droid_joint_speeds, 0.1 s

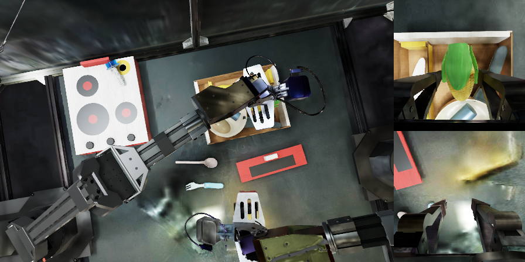R joints 7 22 -1 0 69 16, -51 -31 93, 0 0 -100, -99 17 0, 33. L joints 24 56 -53 -9 65 24, 224 -145 61, 1 -39 -92, -100 -1 0, 48. Camera 131 54 767, 7 -2 -100, -19 -98 0

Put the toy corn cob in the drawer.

[0.00, 0.00, 0.00, 0.00, 0.00, 0.00, 0.51, 0.00, 0.00, 0.21, 0.00, -0.24, 0.00, 0.92]
